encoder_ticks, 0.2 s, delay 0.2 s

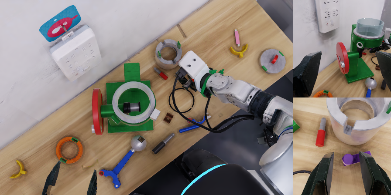R joints -20 -38 28 15 43 21 -5, 304 -192 26, 69 17 -70, 23 -97 -1, 30. L joints 15 38 23 -21 -40 5 -56, 225 167 244, 62 -78 -6, -78 -62 1, 70. Camera 127 59 1050, 17 -12 -98, -60 -80 0
1825,1620,2362,2218,2534,2292,1986,30,2216,2479,2314,1813,1598,2109,1409,70

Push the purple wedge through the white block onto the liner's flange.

1825,1619,2362,2226,2533,2284,1994,0,2216,2479,2314,1813,1598,2109,1409,70
